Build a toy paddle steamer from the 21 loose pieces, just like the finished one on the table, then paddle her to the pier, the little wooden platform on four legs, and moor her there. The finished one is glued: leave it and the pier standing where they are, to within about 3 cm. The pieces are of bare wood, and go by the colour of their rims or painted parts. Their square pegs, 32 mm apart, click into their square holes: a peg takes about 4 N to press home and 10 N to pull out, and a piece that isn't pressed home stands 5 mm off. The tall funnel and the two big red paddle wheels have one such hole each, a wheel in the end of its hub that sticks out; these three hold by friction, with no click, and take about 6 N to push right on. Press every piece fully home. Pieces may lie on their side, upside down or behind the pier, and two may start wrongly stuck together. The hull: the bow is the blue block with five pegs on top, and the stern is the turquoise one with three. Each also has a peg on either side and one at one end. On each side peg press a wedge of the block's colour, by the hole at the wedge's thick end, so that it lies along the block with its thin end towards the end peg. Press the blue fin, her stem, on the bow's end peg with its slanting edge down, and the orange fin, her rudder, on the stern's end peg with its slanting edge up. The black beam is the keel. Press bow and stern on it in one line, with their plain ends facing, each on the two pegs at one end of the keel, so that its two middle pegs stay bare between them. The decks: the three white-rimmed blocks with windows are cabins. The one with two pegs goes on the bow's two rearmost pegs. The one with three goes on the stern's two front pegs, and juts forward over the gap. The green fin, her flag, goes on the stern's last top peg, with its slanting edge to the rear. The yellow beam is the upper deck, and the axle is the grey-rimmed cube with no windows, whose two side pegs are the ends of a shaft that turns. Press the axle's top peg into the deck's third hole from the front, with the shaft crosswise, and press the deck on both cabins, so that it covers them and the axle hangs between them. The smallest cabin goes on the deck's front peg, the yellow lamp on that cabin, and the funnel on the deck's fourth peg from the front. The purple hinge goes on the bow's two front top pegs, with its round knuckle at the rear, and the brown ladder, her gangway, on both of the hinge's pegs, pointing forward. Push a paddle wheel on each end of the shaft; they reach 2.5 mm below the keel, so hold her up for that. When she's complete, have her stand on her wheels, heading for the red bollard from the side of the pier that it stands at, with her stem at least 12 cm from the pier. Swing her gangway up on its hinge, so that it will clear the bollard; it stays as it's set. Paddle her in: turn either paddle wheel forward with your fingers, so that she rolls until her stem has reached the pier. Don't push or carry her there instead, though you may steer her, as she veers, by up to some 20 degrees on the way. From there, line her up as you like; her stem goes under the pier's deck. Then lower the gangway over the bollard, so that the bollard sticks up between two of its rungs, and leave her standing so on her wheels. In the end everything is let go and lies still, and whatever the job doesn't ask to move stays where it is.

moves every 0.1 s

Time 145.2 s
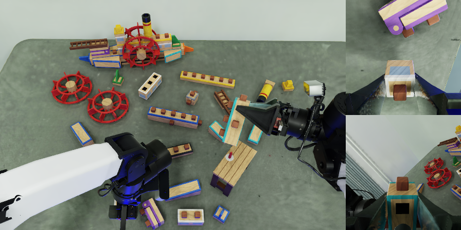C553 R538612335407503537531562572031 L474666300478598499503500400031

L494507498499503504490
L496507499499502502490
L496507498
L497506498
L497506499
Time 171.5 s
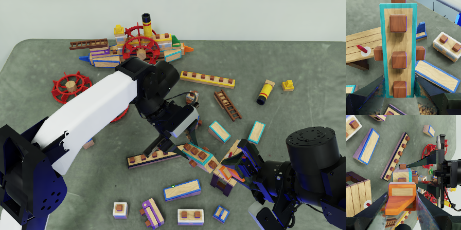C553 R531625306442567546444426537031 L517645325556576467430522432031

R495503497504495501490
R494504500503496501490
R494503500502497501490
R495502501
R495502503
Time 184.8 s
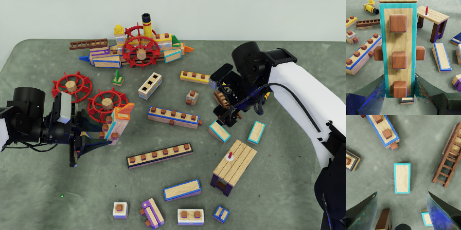C553 R542652356481596518570500572057 L468642335588545516518500402031

R500503501
hold
hold
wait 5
R499510501
R497520503
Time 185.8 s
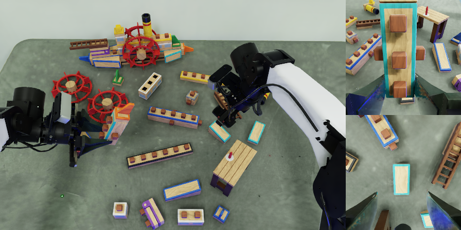C553 R542655357481597518570500572057 L468642335588545516518500402031

R495527504
R495527505
R495524505
R496522504
R496520504
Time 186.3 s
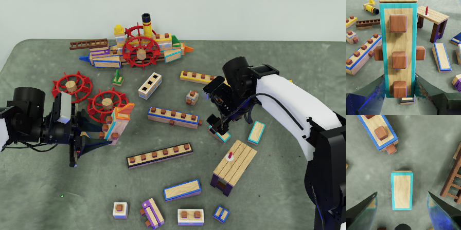C553 R540666359481597518569500572057 L468642335588545516518500402031

R497518503
R498511502
R498509501
R498510501
R499510501
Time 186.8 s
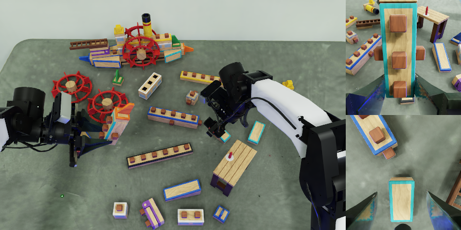C553 R539671360481597518569500572057 L468642335588545516518500402031

R499509500
R499508500
R499508500
R499509500
R499509500
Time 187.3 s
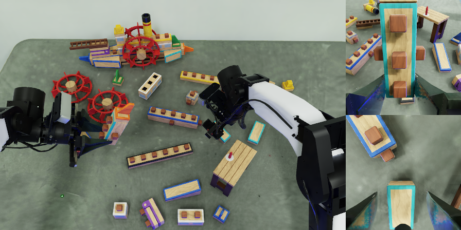C553 R538674361481597518570500572057 L468642335588545516518500402031

R499507499
R500504499
R500502499
R500502499
R500502499
R500502499
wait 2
R500501499500500500460
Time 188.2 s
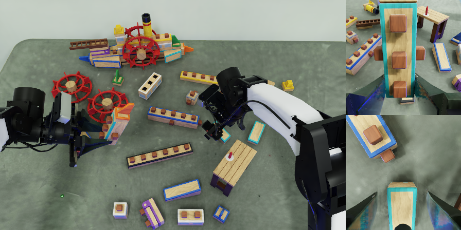C553 R538676361481597518570500572050 L468642335588545516518500402031

R501500500500500500460
R500500500500500500460
R500499500500500500469
R500499500500500500469
R500499500500500500469
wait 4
R500486501 L504502500503502503490
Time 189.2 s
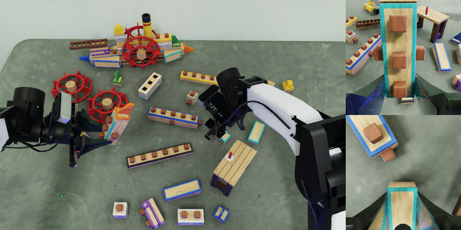C553 R538676360482597518570500572031 L468642335588545516518500402031

R500474502 L508505500506504506490
R494466496497500503490 L511509500509506510490
R489464489493500507490 L512510501512507512490
R488474487492500507490 L509508502510506510490
R484480482489502510490 L509507503511506511490
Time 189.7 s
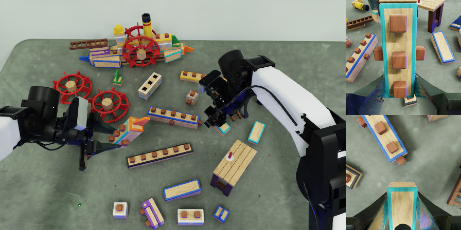C553 R534661359475596512570509571031 L473645334583554514507515401031

R479481478486503513490 L512509503513508512490
R475481476483503515490 L515509503515509513490
R476482475482503515490 L514508504516509514490
R477482475482504515490 L514508504517509514490
R477481476482504515490 L514507504517510513490
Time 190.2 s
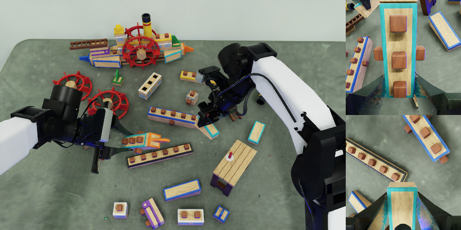C553 R525653350457590494569538562031 L480649334575564514489534407031

R477479478482505514490 L514505504517510513490
R478479478482505514490 L514504504517510513490
R481480479483504512490 L514503504517509512490
R482481482484504511490 L514503504517509512490
R484483484486504510490 L513501504516509512490
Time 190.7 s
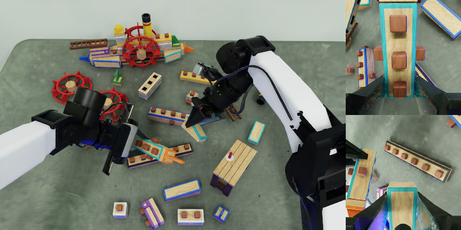C553 R515643342438575476562565543031 L489651334565573520464553423031

R485485486487503509490 L513500504516508511490
R486488488490503507490 L511499504514507510490
R487491488491502506490 L510499504513506508490
R492495491494501504490 L505499504508503506490
R493498493497501503490 L504499504508503505490
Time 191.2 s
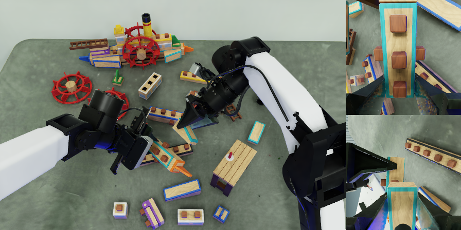C553 R510639337431566470558575532031 L494651334559576526450560438031

R494502493498501502490 L505499503508503505490
R494500495 L505498503506502504490
R495500496 L503498503505501504490
R495501495 L503498503506502504490
R495501495 L503499503505502503490
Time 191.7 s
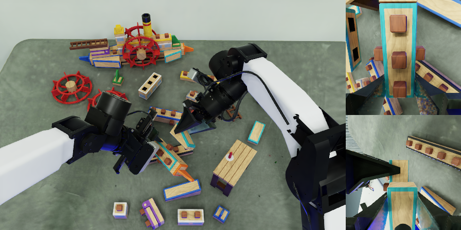C553 R508641335431565470558576531031 L496651333557577529443562446031

R495501495 L501498504504500502490
R495502495 L499499504503499501490
R496500497 L499499503
R498498498 L499500503
R499497499 L499500503
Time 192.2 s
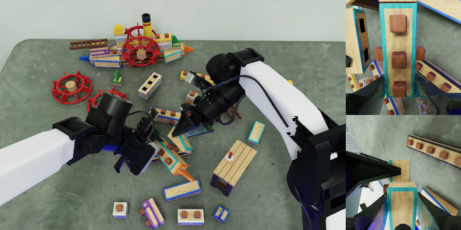C553 R507642334431565470558576531031 L496651334556577531443563447031

R499497499 L499500502
R499498499
R499498499
R500498499
hold
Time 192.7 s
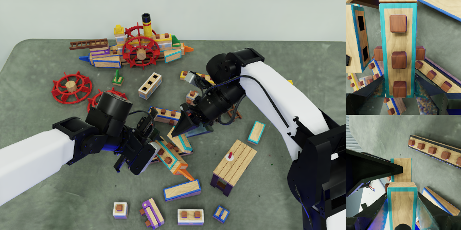C553 R507642334430565470557576531031 L496651334556577531443563447031

hold
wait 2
R499501498
R497503496502499500490
R496503497
R495503498
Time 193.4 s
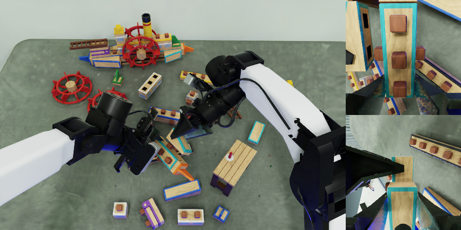C553 R506642333430564470556576532031 L496651334556577531443563447031

R497504498
R497504497
R496503497
R496504498
R497503498
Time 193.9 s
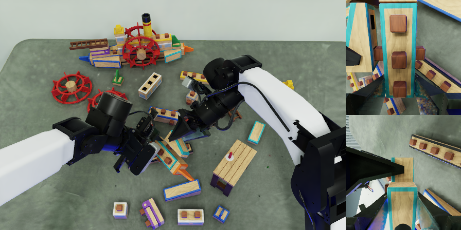C553 R505644332430565470556576533031 L496651334556577531443563447031

R498502498
hold
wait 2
R497504495499499498490 L502495502501500499490
R494508492499498498490 L504491504502500498490
R495508492498499499490 L505489505503500497490
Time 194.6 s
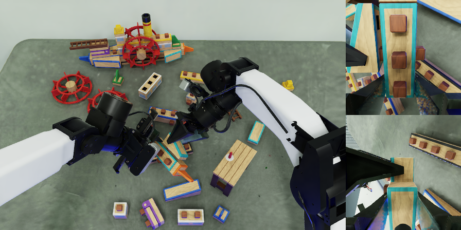C553 R504645331430565470557576533031 L496651334555578530442562447031

R496506493496501499490 L508485508505500495490
R497505494496500499490 L510483510506500494490
R497505495496497499490 L510482511507500494490
R498504495497497499490 L509483510506500494490
R498505493498498499490 L508484508505501495490
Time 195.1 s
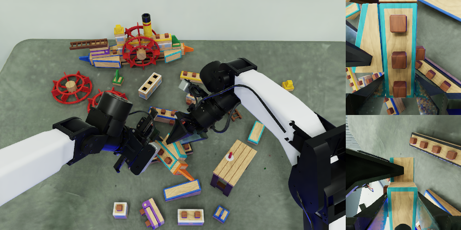C553 R504645331430564469556576531031 L496651334555577532443563447031

R498505493 L509484508505501495490
R498505493 L509484508505501495490
R498504494 L509484508506501495490
R499504495 L509484509506501495490
R500502497499500498490 L507489506504501496490
R500500499500500499490 L504493504503501498490
R501500500 L503496502502501499490
R501499501501500499490 L501499501501501499490
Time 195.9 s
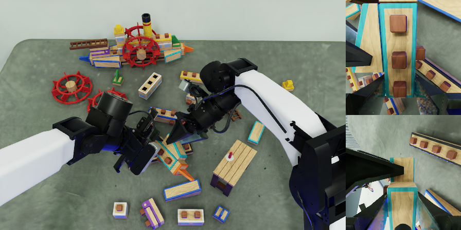C553 R504645331430565469557576532031 L496651334556577531443563447031

R501498501 L500501499500500500490
R501498502501500500490 L499504498499500501490
R501498502 L498506497
R500500500 L498504497
R499502499 L499503498
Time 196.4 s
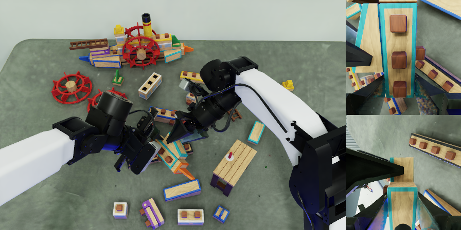C553 R504645331430565470557576532031 L496650335556577532443563447031

R499502499 L499503497
L499503498
L499503499
L499502499
L499502499
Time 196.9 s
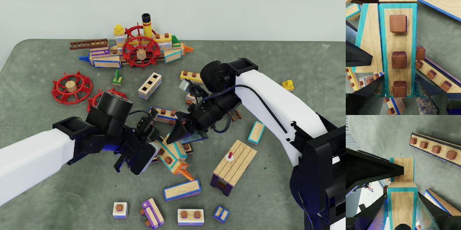C553 R504645331430565470556576532031 L496651334556577531443563447031

L499503499
L500503499
L500502499
hold
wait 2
R500499500500500500516
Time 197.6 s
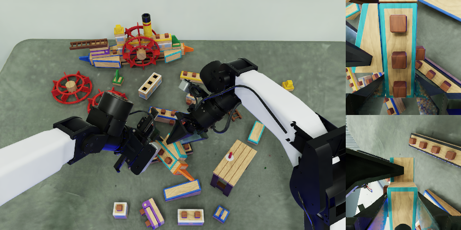C553 R504645331430565470557576532032 L496651334555577531442562447031

R500499500500500500515
R500499500500500500513
R503499504 L494509494497500502490
R503499504 L494509494497500502490
R502499503 L495507495498500502490
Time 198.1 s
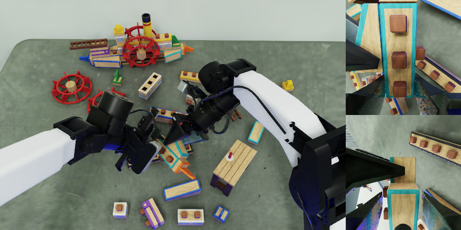C553 R504646330431566469557575533045 L497650335556576532443564448031

R501498502 L497503497
R506493505 L498502499
R511488508 L498501499
R520484511503498501500
R524482511505496500500
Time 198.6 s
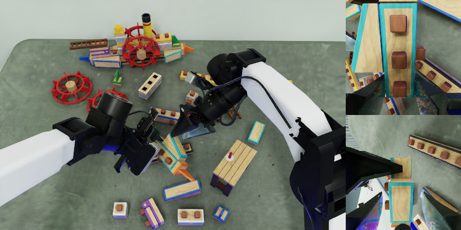C553 R509641334430566471556575534045 L496651334556577531443563447031

R525489511510492500500
R523497509515488499500
R521504509517486498512
R520504509518485498511
R519505509517484498506
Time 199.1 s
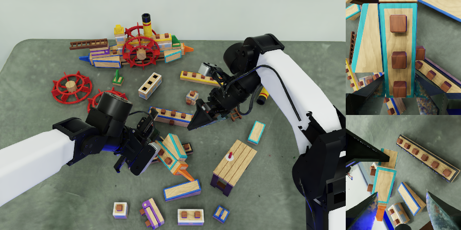C553 R518639339435572474550566556056 L496651334556577531443563447031

R519505509517484497500
R518506508516484497500
R518506509516484497500
R518506509516483497500 L503502503498495499490
R519506508516483497500 L505503506497490499490
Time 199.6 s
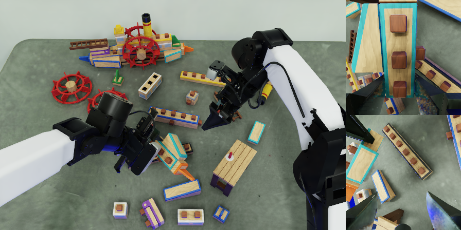C553 R527642343445581479534544583056 L496651334555577533444562445031

R519505508515482497500 L509504509497484498490
R519505509515482496500 L511503511496480496490
R518505508514482496500 L512501513497478494490
R518506508513482496500 L512501513497478493490
R518505508513481496500 L512500513498478492490
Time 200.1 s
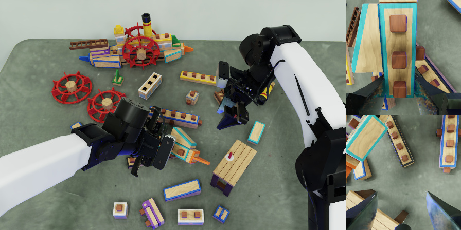C553 R535644348454588485511523597056 L501653338547577543466561428031

R519505507512481495500 L513499513498477492490
R519505507512481495500 L513497512498477491490
R519505507511481495500 L513497511499478490490
R519504508511480494500 L512497510500478489490
R519504508510480494500 L512497510500478488490
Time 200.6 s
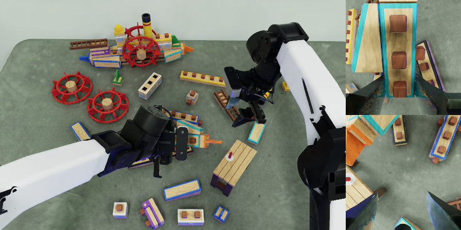C553 R544646352465593490483505598056 L506654341539573556499561421031

R520504506509480494500 L512495510500479487490
R521504505509480494500 L512495509501479487490
R521503506508480494500 L513493508502479486490
R520502506508480493500 L513493508502480485490
R520502506507479493500 L512493507502480484490
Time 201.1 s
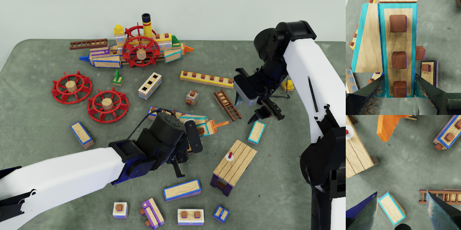C553 R553647355477597494454494589056 L511653343534567566533558425031

R520503506507479493500 L511493507502480484490
R521503505506479493500 L512492505502481484490
R522502505505479492500 L511491505503481483490
R522501505504479492500 L510491504503481483490
R521502505504480492500 L510491504504481482490
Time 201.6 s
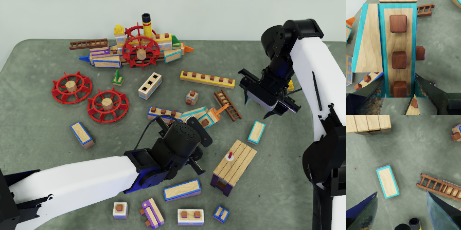C553 R561648358488599498430493571056 L515651344529559575561549437031

R519503503502482493500 L510491503504482482490
R518503503502483493500 L510491502504483482490
R516503502501485494500 L509491501504483481490
R514503503501486494500 L508491501504483480490
R510505502500490495500 L508491500504483480490
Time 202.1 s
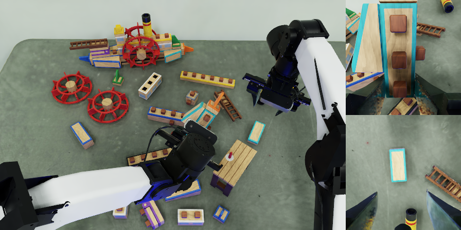C553 R569649360498600500413498550056 L520649342523549584586530459031

R507507502500494497500 L508491499504484480490
R504508501500497498500 L507491498505484480490
R503508501 L506491497505485480490
R502504500 L506491497505485480490
L505491496505485480490
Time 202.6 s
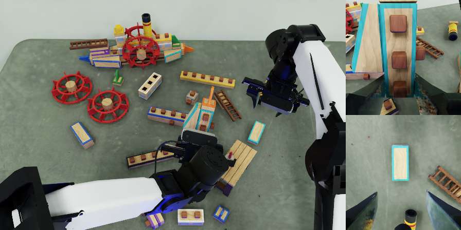C553 R570652361499600501412499547056 L523646340518539590598504479031

R501499498 L504492495505486480490
R501498498 L504493494505486479490
R501498498 L504493494505487479490
R501499498 L503494493505487479490
R500499498 L503493492505487479490
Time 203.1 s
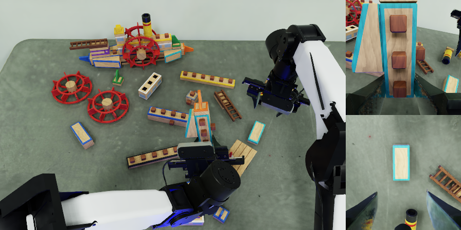C553 R570652361500600501412500547056 L526644336513530595597474495031

L502494492505487479490
L502494492505488480490
L501495493505489482490
L500496494504492487490
L499497495504493489490
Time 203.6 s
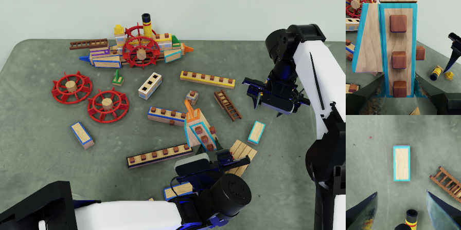C553 R570652361500600500411500547056 L528642332507522597586450505031

L499498494504493489490
L498500495503494491490
L498500495502494492490
L498500495502494492490
L498501496502495495490
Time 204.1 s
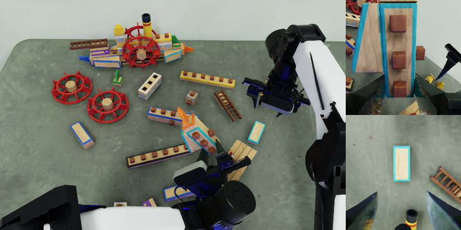C553 R570652361500600500411500546057 L528641330504519598578437509031

L498501498502496498490
L497501500501497500490
L498501500
hold
hold
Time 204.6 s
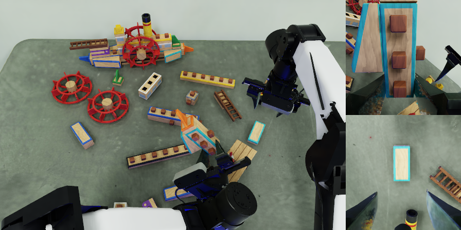C553 R570652361500600500411500546057 L528641330503518598576436510031

hold
hold
hold
hold
R501510500
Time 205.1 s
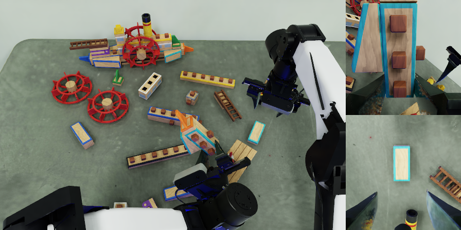C553 R570652360500600500411500546057 L527641330502518598577437510031

R501521500
R501527502
R501527504
R500523504
R500521504
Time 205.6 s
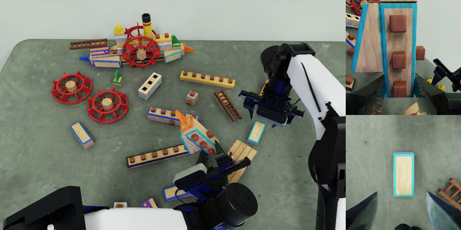C553 R570664360500600499411501546057 L527641330502518598577437510031

R500519504
R500517504
R500511503
R500510502
R500511502
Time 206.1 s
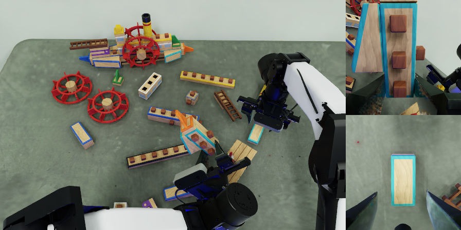C553 R570670360500600500411500546057 L527641330502518598577437510031

R500509502
R500509502
R500511501
R500511500
R500510501
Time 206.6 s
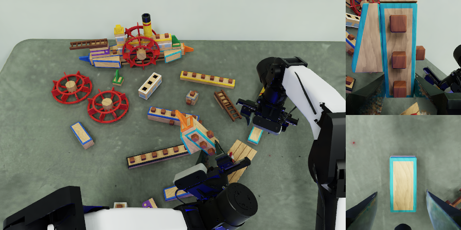C553 R570673360500600500411500546057 L527641330502518598577437510031

R500510501
R500508501
R500506501
R500504501
R500504500
R500504501
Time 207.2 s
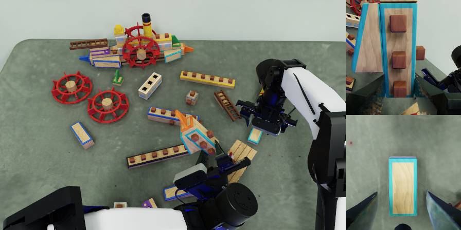C553 R570675360500600500411500546057 L527641330502518598577437510031

R500504501
R500502500
R500501500
hold
hold
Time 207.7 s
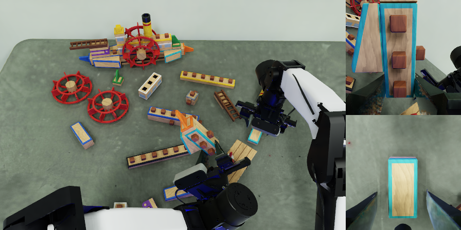C553 R570676360500600500411500546057 L527641330502518598577437510031

hold
R500500500500500500460
R500500500500500500460
R500499500500500500460
R500499500500500500469
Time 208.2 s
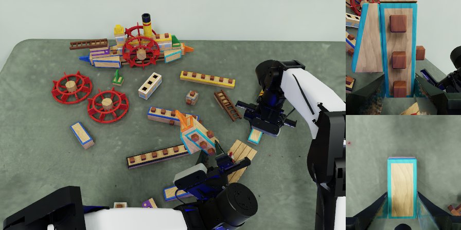C553 R570676360500600500411500546031 L527641330502518598577437510031

R500500500499500500469
R500500500499500500469
hold
hold
hold
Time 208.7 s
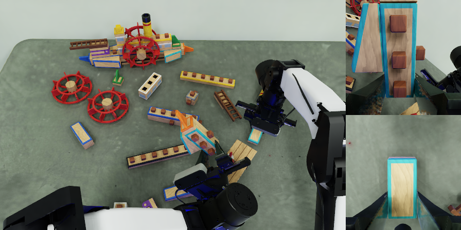C553 R570675360500600500411500546031 L527641330502518598577437510031

hold
R500486501
R500473502
R495460496500504504490
R490454489498509507490
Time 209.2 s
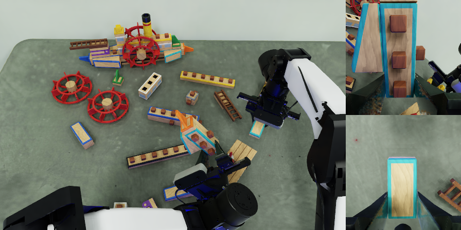C553 R569665361498600500413498549031 L527641330502518598577437510031

R485456484497514511490
R482463482496516513490
R480470481494518514490
R479472482494518514490
R479473482494518514490
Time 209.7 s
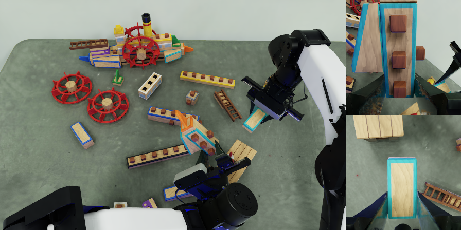C553 R562651354480598496427488567031 L527641330502518598577437510031

R480473483494518513490
R480475482492518513490
R480477482491518514490
R480478482490517514490
R481478482490517513490
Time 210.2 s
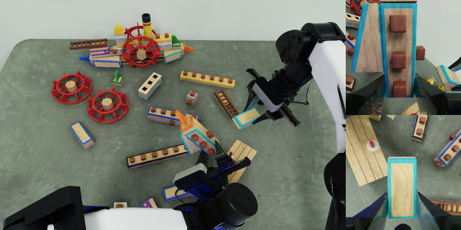C553 R552639346458591494453485587031 L527641330502518598577437510031

R481479482489517513490
R481479483488516513490
R482480484487516513490
R482481484487516513490
R483482484487515513490
